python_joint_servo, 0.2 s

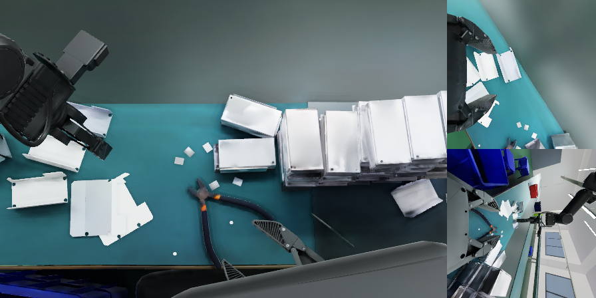R joints 31 -51 53 -123 -1 -13 -23, 167 3 117, 68 69 -25, 71 -70 0, 69. L joints -101 44 -132 -98 109 51 16, 379 266 36, 1 0 -100, -63 -78 0, 107. Camera 148 35 836, 22 -2 -97, -11 -99 0
right.servo_j([0.545, -0.889, 0.924, -2.148, -0.014, -0.235, -0.408])
right.gripper.move(0.069)
left.servo_j([-1.759, 0.776, -2.311, -1.711, 1.902, 0.885, 0.287])
left.gripper.move(0.107)

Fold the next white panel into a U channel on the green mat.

right.gripper.move(0.070)
left.servo_j([-1.788, 0.796, -2.339, -1.829, 1.741, 0.902, 0.207])
